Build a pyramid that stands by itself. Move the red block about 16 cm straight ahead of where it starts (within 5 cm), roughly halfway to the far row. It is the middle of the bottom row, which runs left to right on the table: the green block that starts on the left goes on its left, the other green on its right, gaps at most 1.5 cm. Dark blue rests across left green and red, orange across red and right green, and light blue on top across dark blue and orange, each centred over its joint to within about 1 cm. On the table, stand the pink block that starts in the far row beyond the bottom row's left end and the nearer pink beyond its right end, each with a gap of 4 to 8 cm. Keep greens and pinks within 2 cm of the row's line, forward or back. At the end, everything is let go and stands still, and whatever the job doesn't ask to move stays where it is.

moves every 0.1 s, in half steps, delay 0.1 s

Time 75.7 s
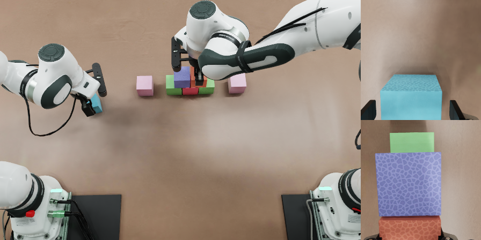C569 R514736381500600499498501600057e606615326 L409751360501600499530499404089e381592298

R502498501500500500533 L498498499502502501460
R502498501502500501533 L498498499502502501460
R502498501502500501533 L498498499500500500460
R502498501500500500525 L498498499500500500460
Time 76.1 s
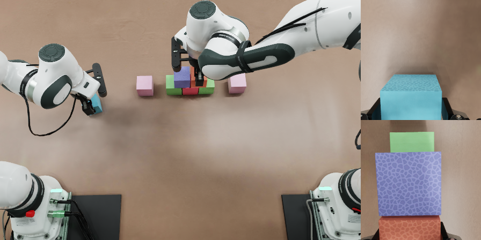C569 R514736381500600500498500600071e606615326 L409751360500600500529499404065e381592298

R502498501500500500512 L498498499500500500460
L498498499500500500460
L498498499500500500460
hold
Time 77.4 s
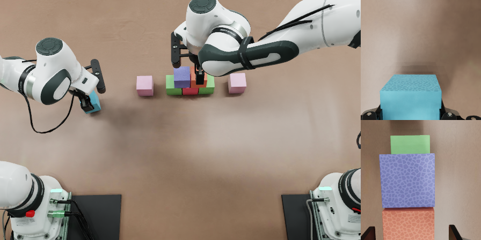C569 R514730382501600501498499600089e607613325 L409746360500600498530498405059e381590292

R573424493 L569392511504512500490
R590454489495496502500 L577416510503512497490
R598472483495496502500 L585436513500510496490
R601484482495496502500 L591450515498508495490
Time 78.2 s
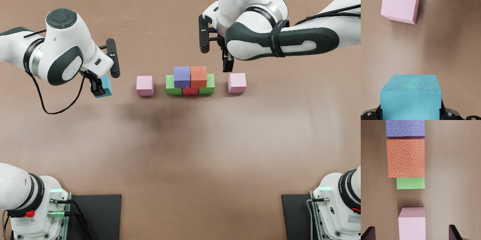C569 R539714384503600500499500600089e619599311 L428719364499600502520502402059e382588274

R595490491502498507500 L610478526495506496490
R595494493502498507500 L609484528495506496490
R594494494502498507500 L610488531494506498490
R595496497502498507500 L608492532496506500490
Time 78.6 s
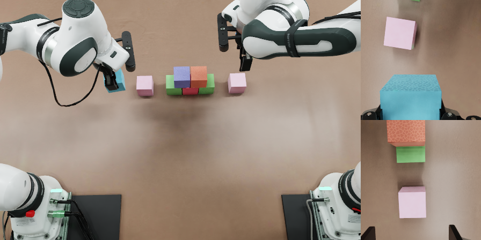C569 R553713384503600499499501600089e623595304 L442713366500600502517502401059e383588277

R594498499502498507500 L610494532496506500490
R592502500504498508500 L611496533496506499490
R592504500504498508500 L611498533496506499490
R573504499504498508500 L611500533496506499490
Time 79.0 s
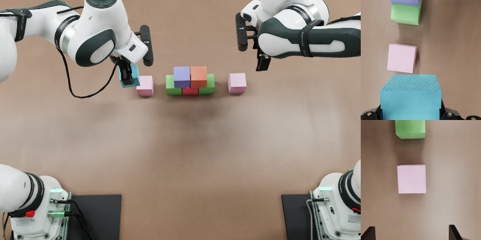C569 R567714384503600498499502600089e625592298 L455709369500600501514501401059e386589285

R558502498504498508500 L611502533496506500490
R530498499504498508500 L613504534496506500490
R513496499504498508500 L615506534496506500490
R503494499504498508500 L617510535496506499490
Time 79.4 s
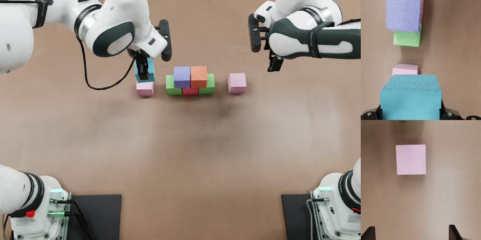C569 R576715384504600498498502600089e626591294 L467706371500600501510501401059e389591292

R498494499503498510500 L617514535496506499490
R498494499503498510500 L615518534
R498494499503498510500 L615522534497504501490
R502494501504498506500 L617526535497506501490
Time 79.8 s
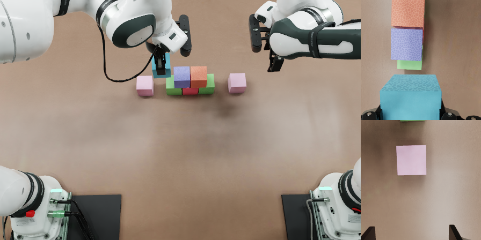C569 R576715384503600498498502600089e626591294 L481704374500600501507501400059e394596302

R503494499 L618532533497506501490
R499496497 L613542534
R495498496 L603552532496504499490
R494500498 L583552529
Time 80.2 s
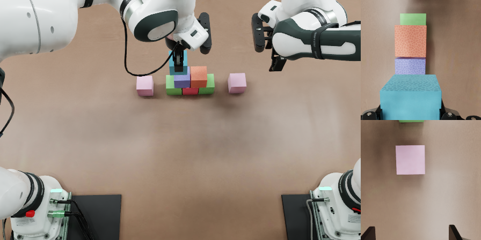C569 R577714384500600500498500600089e626590291 L497705378500600501503501400059e402603311

R496502500 L559560526
L537564522
L525562518
L520558514
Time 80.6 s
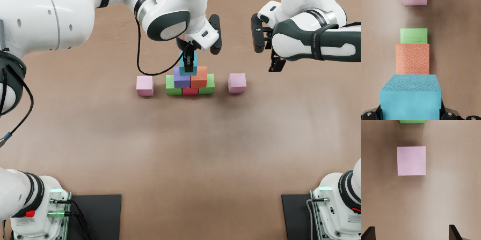C569 R576714384500600501497499600089e626590291 L504710379501600499502499400059e406609317

L523552513
L523544513
L524544511
L523546513
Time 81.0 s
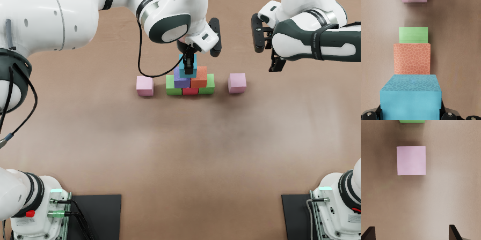C569 R576714384500600501497499600089e626590291 L504714380500600498502498400059e407610318

L521548512
L521550512
L520546510
L520540510
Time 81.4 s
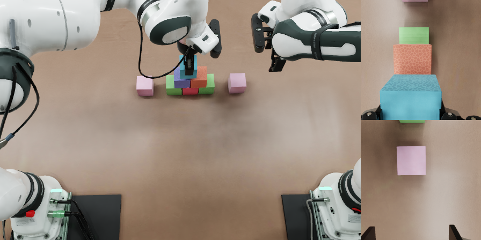C569 R576714384500600501497499600089e626590291 L504716380500600498502498400059e408611319

L520536510
L518532509
L518532509
L518532509
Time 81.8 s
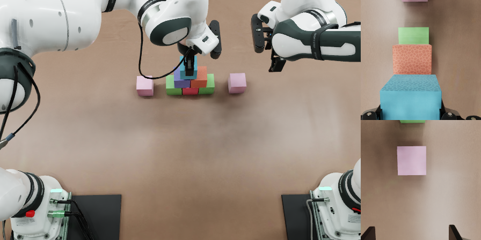C569 R576714384500600500497500600089e626590291 L504717380500600498502498400059e408612319

L517528506
L513520505
L509510505
L504500506
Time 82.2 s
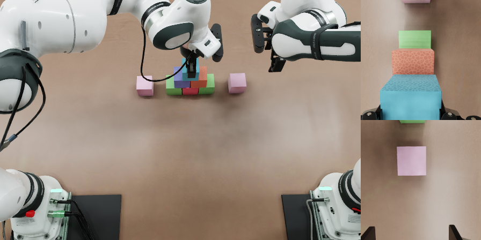C569 R576714384500600500497500600089e626590291 L506721380500600499502499400059e410613320

L499494504
L497496501
L496496499
L495498496
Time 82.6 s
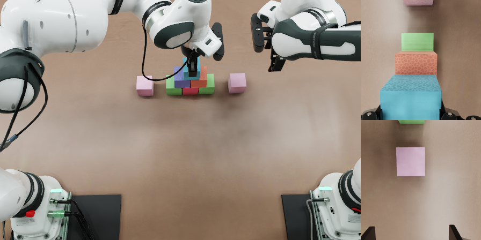C569 R576714384500600500497500600089e626591291 L507721382501600500502499400059e410614321

L495498496
L495498496
L495498496
L495498496
L495498496
L495498496499500502530
L495498496499500502530
L497498497500500500530
L498496499502500501524
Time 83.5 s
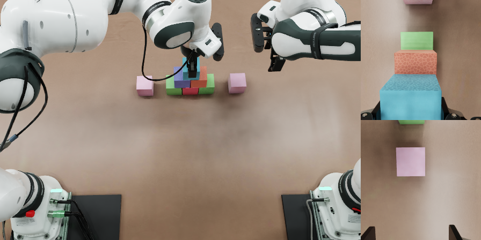C569 R576714384500600500497500600089e626591292 L507721381500600499502499400071e410614321

L498496499502500501511
hold
hold
hold
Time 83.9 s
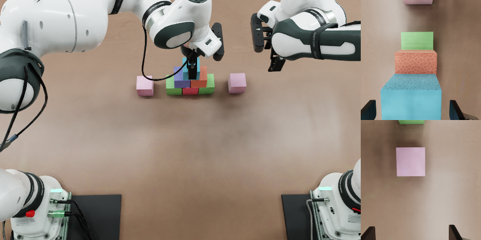C569 R576714384500600500497500600089e626591292 L507721381500600500502500400089e410614321

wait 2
L499502497
hold
L498478499
L498454499
L496422500
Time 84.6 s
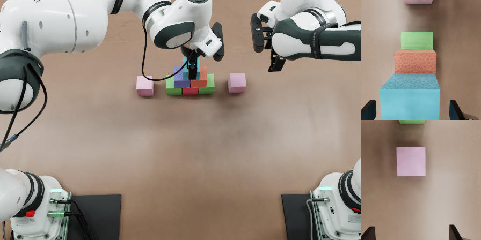C569 R576714384500600500497500600089e626591292 L506720381500600500502500400089e410613320

L496396500
L488392498
L482398496495502496500
L483426494491502495500
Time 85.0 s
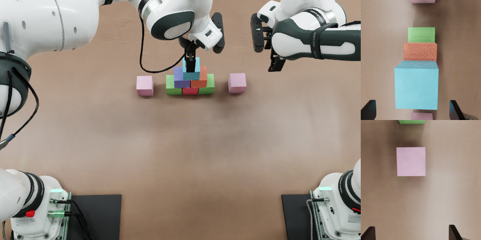C569 R576714384500600500497500600089e626591292 L504706382497600504503504400089e408609316

L487452495489504494500
L496480494489504494500
L505498493490506492500
L510504491490506492500
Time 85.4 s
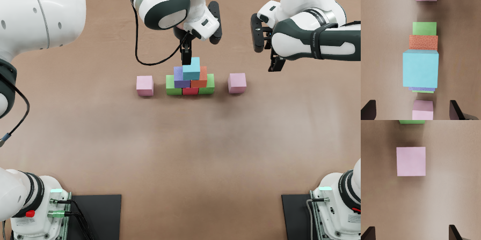C569 R576714384500600500497500600089e626591292 L500697382497600504505504400089e405605313

L511506489490506492500
L512504492490506492500
L511502493490506492500
L510502497492504493500
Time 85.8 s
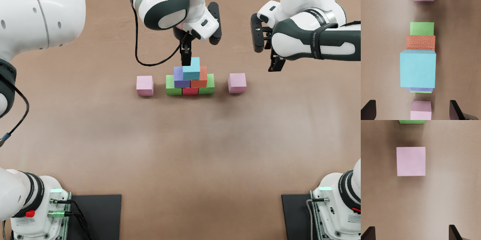C569 R576714384500600500497500600089e626591292 L500698381498600502504502400089e405605313

L508502501495502496500
L508504501
L508504501
L509504499
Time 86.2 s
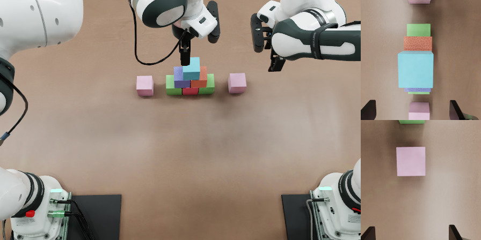C569 R576714384500600500497500600089e626591292 L500698381500600500502500400089e404605313

L508504501
L505502504
L503500503
L503498503
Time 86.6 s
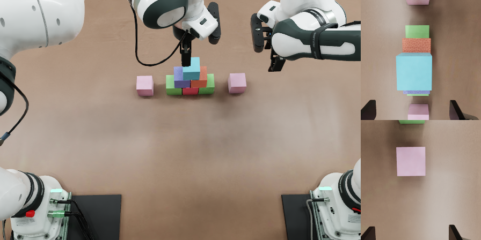C569 R576714384500600500497500600089e626591292 L501698381500600499502499400089e404606314

L503496503
L503496503
L501498503
hold
hold
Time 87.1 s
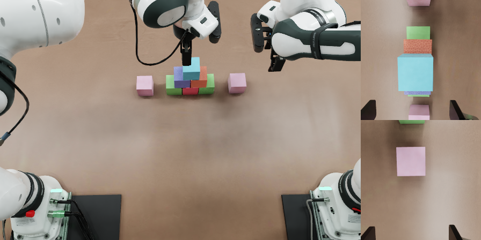C569 R576714384500600500497500600089e626591292 L501698381500600500502500400089e404606314

hold
hold
hold
hold
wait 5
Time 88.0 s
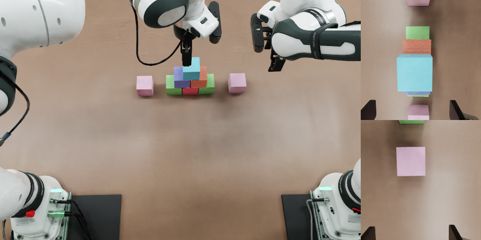C569 R576714384500600500497500600089e626591292 L502698381500600499502499400089e405606314

hold
hold
hold
hold
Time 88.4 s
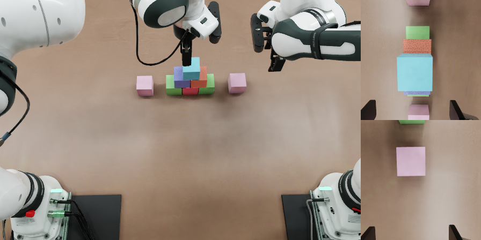C569 R576714384500600500497500600089e626591292 L501698381500600499502499400089e405606314

hold
hold
hold
hold
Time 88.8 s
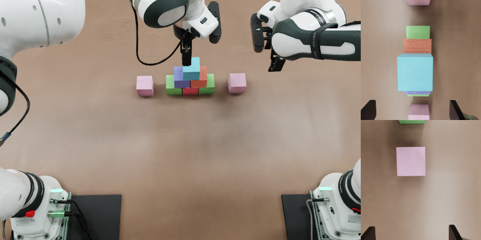C569 R576714384500600500497500600089e626591292 L501698381500600499502499400089e405606314

done
